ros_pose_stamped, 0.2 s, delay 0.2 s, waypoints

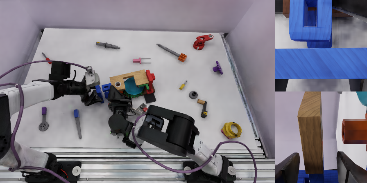R 322 87 82, 100 -4 0, 0 -2 -100, 39. L 321 157 51, 24 -82 -53, -96 -28 -1, 60. Camera -2 3 704, 46 -3 -89, 0 -100 3
right_pose: {position: {x: 0.3224, y: 0.0869, z: 0.0820}, orientation: {x: -0.494, y: 0.508, z: -0.514, w: 0.484}}
right_gripper: {position: 0.0394}
left_pose: {position: {x: 0.3207, y: 0.1568, z: 0.0510}, orientation: {x: 0.697, y: -0.526, z: 0.391, w: 0.291}}
left_gripper: {position: 0.0600}

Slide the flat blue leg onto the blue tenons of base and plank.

right_pose: {position: {x: 0.3212, y: 0.0865, z: 0.1035}, orientation: {x: -0.493, y: 0.509, z: -0.515, w: 0.483}}
right_gripper: {position: 0.0401}
left_pose: {position: {x: 0.3207, y: 0.1564, z: 0.0519}, orientation: {x: 0.696, y: -0.523, z: 0.392, w: 0.296}}
left_gripper: {position: 0.0187}
